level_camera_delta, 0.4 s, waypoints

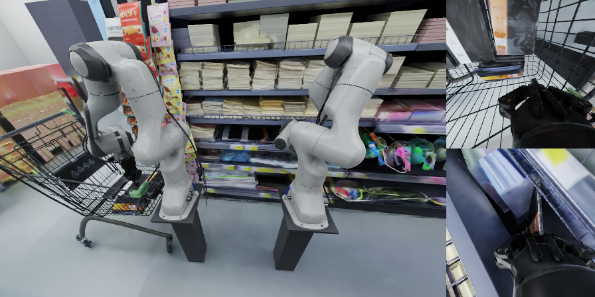R 475 617 1007, 55 28 79, -54 83 8, 22. L -543 690 638, 19 92 -35, 93 -28 -23, 1. Camera 689, -3 58 81, 100 6 0

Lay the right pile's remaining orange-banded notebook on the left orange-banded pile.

R501498496500500502499 L500499499499500500499
